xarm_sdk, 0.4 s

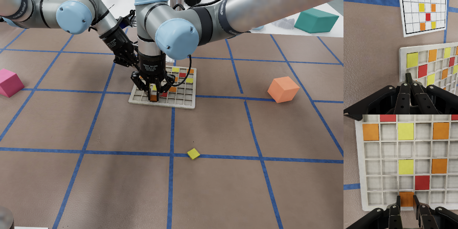R 519 63 22, 0 0 -100, -8 -100 0, 25. L 670 129 20, -4 -55 -84, -7 -83 55, 0. Camera 14 7 500, 67 -1 -75, 3 -100 3
right.set_servo_cartesian([518.9, 62.9, 21.6, -179.8, 0.1, -4.7])
right.set_gripper_position(239)
left.set_servo_cartesian([670.0, 129.1, 20.1, 146.9, -0.4, -4.7])
left.set_gripper_position(0)

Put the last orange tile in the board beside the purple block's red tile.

right.set_servo_cartesian([518.6, 63.7, 20.4, -179.8, 0.1, -4.7])
right.set_gripper_position(370)
left.set_servo_cartesian([668.9, 129.7, 17.9, 147.0, -0.1, -4.7])
left.set_gripper_position(1)
